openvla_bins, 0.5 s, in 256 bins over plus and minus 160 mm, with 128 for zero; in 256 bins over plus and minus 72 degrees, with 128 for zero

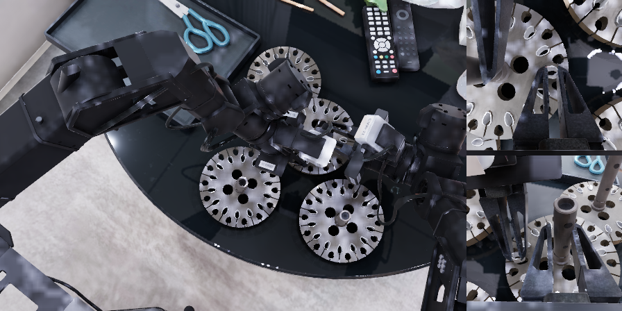R 147 -41 756, -83 -38 41, 46 -88 11, 17. L 117 4 786, 60 35 72, -41 91 -11, 9. Camera 777, 0 -35 -93

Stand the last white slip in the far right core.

128 128 128 128 128 128 15 131 130 129 128 128 128 6
